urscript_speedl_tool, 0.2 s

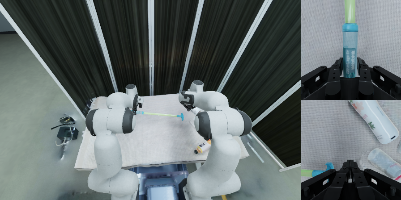R 325 976 693, 0 100 0, 100 0 -5, 1. L -162 1014 702, 0 100 0, -13 0 -99, 28. Camera 1116, -2 77 64, 100 2 0

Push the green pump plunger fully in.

speedl(in_tool([-0.001, 0.002, 0.074, 0.00, 0.00, 0.00]), a=5) # right
rq_move(254) # right
speedl(in_tool([-0.032, -0.029, -0.020, 0.00, -0.01, -0.15]), a=5) # left
rq_move(254) # left
